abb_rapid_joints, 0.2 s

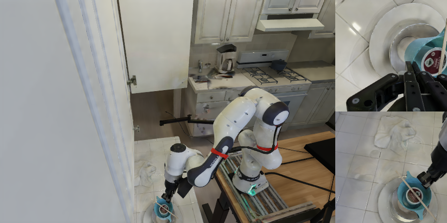R joints 7 2 -3 -140 17 152 40, 525 53 145, 17 15 -97, 75 62 23, 4. Camera 656 510 1082, -21 -77 -60, -96 26 0
MoveAbsJ [7.2,1.7,-3.2,-140.1,17.0,152.2,39.8], vmax, fine, tool0;
g_MoveTo 3.9;

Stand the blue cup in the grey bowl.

MoveAbsJ [7.2,2.7,-3.1,-140.3,17.8,153.0,38.7], vmax, fine, tool0;
g_MoveTo 0.0;
